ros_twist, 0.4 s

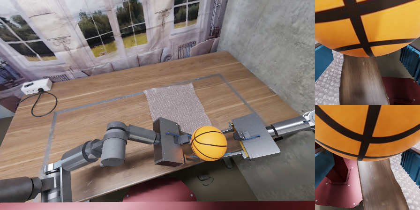R 259 -221 115, -6 85 -52, 100 7 0, 74. L 252 -126 117, 5 -81 -59, -100 -5 -1, 74. Base. Head 0 52. Camera 60 1 620, 62 1 -78, 0 -100 -1

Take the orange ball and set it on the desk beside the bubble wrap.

right_twist: {linear: {x: 0.002, y: -0.020, z: -0.137}, angular: {x: -0.15, y: -0.01, z: 0.00}}
right_gripper: {position: 0.074}
left_twist: {linear: {x: -0.001, y: 0.002, z: -0.151}, angular: {x: 0.00, y: 0.01, z: 0.00}}
left_gripper: {position: 0.074}
cmd_vel: {linear: {x: 0.000, y: 0.000}, angular: {z: 0.000}}
head: {pan: 0.00, tilt: 0.00}
